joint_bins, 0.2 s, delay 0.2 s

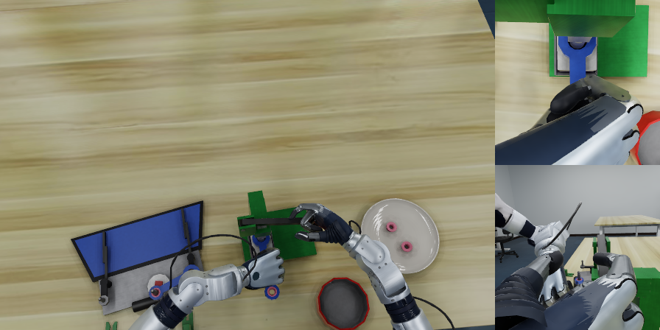R joints -22 -42 14 -10 45 15 23, 302 -45 247, -22 96 16, 97 23 -6, 28, tips 12 74 136, 13 115 135, -1 78 86, -15 79 84, -29 84 78. L joints -32 43 -36 -19 64 -39 -23, 249 13 109, 31 -2 -95, 12 -99 6, 16, tips -4 85 130, -7 114 131, 4 82 83, 18 84 81, 32 88 73. Camera 71 45 1030, 43 0 -90, -5 -100 -2

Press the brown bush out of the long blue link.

129 131 130 133 125 123 130 89 128 128 128 128 128 128 128 128 128 128 128 128 128 128 128 128 128 128 128 128 128 128 0 128 128 128 128 128 128 128 128 128 128 128 128 128 128 128
